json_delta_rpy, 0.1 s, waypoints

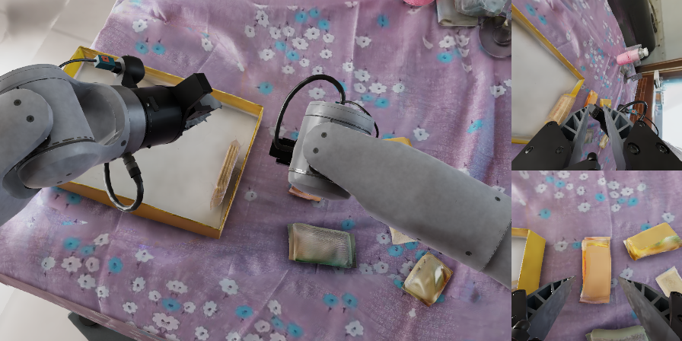R 450 -144 43, 32 -11 -94, -32 -95 0, 64. L 457 11 200, 43 -60 -68, 18 -68 71, 21. Camera 101 -4 859, 39 -5 -92, -3 -100 4

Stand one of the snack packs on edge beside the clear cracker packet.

{"right": {"position": {"x": -0.2, "y": 0.0, "z": -2.7}, "rotation": {"roll": 0.0, "pitch": 0.0, "yaw": -0.2}, "grip": 0.72}, "left": {"position": {"x": -0.1, "y": 0.2, "z": -0.4}, "rotation": {"roll": 0.2, "pitch": 0.0, "yaw": 0.0}, "grip": 0.25}}
